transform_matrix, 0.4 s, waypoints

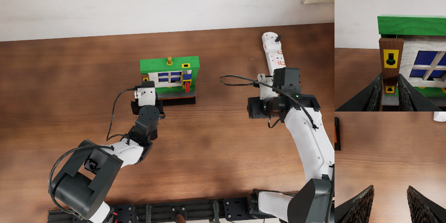R 316 -287 142, 35 1 -94, 1 -100 -1, 53. L 412 86 155, 98 2 -20, 2 -100 0, 24. Camera 27 34 909, 36 -2 -93, -6 -100 -1
right matrix: 0.936 0.014 0.351 0.316 0.011 -1.000 0.010 -0.287 0.351 -0.006 -0.936 0.142; gripper: 0.053
left matrix: 0.196 0.016 0.980 0.412 -0.001 -1.000 0.017 0.086 0.981 -0.005 -0.196 0.155; gripper: 0.024

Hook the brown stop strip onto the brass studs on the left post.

right gripper: 0.054
left matrix: 0.195 0.014 0.981 0.417 -0.001 -1.000 0.014 0.086 0.981 -0.004 -0.195 0.154; gripper: 0.012
